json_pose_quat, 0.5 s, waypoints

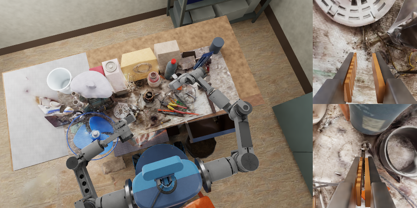R 600 -257 67, 36 13 -92, 34 -94 0, 2. L 422 145 56, 22 -3 -98, 21 -98 8, 15. Camera 175 3 1348, 23 -7 -97, -28 -96 0
{"right": {"position": [0.600, -0.257, 0.067], "rotation": [0.032, -0.965, -0.170, -0.195], "gripper": 0.002}, "left": {"position": [0.422, 0.145, 0.056], "rotation": [0.028, 0.988, 0.107, 0.107], "gripper": 0.015}}

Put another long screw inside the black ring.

{"right": {"position": [0.624, -0.316, 0.067], "rotation": [0.016, -0.973, -0.086, -0.215], "gripper": 0.000}, "left": {"gripper": 0.014}}
